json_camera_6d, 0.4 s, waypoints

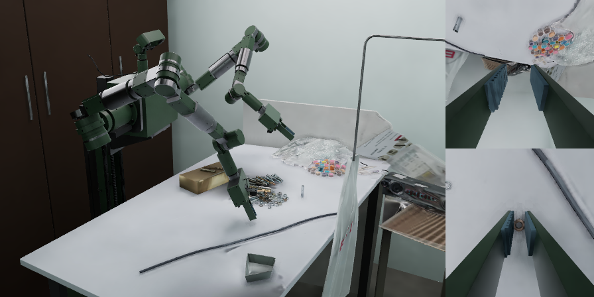R 102 230 1693, 41 87 27, -11 34 -94, 15. L 279 -54 2003, 75 65 9, 18 -33 93, 32. Camera 829, 0 -94 -34
{"right": {"position": [0.102, 0.230, 1.693], "rotation": [0.905, -0.357, -0.233, -0.109, 0.336, -0.936], "gripper": 0.015}, "left": {"position": [0.279, -0.054, 2.003], "rotation": [-0.632, 0.683, 0.368, 0.178, -0.334, 0.926], "gripper": 0.032}}

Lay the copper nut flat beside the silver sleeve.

{"right": {"position": [0.103, 0.217, 1.688], "rotation": [0.903, -0.361, -0.233, -0.108, 0.336, -0.936], "gripper": 0.000}, "left": {"position": [0.279, -0.054, 2.003], "rotation": [-0.632, 0.683, 0.367, 0.177, -0.334, 0.926], "gripper": 0.032}}
